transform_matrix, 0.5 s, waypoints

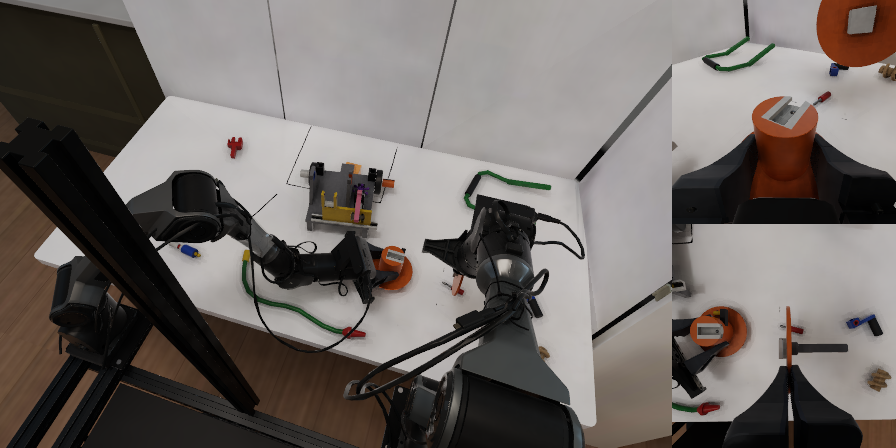R 242 -312 173, 34 0 -94, -2 -100 0, 3. L 284 -181 40, 46 -84 -29, -88 -48 0, 48. Camera -159 -195 799, 55 16 -82, 29 -96 0
right matrix: 0.941 -0.018 0.338 0.242 -0.018 -1.000 -0.004 -0.312 0.338 -0.003 -0.941 0.173; gripper: 0.003
left matrix: 0.142 -0.879 0.456 0.284 -0.255 -0.477 -0.841 -0.181 0.957 0.003 -0.291 0.040; gripper: 0.048

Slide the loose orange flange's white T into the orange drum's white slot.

right matrix: 0.941 -0.017 0.338 0.242 -0.017 -1.000 -0.003 -0.312 0.338 -0.003 -0.941 0.173; gripper: 0.000
left matrix: 0.126 -0.879 0.461 0.285 -0.231 -0.477 -0.848 -0.181 0.965 0.001 -0.263 0.051; gripper: 0.003
